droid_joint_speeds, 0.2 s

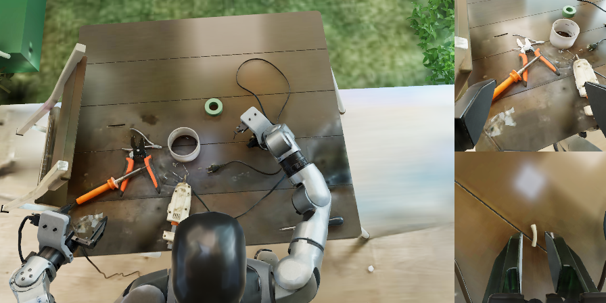R joints -81 -33 44 33 37 66 32, 388 -98 12, 32 28 -90, 64 -77 -1, 20. L joints 60 56 109 -31 -84 62 -47, 151 287 211, 78 -29 -55, -33 -94 2, 82. Camera 33 -22 976, 31 1 -95, -2 -100 -1

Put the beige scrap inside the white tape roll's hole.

[0.00, 0.00, 0.00, -0.01, 0.00, 0.01, 0.00, 0.76, 0.00, 0.00, 0.00, 0.00, 0.00, 0.00, 0.00, 0.00]
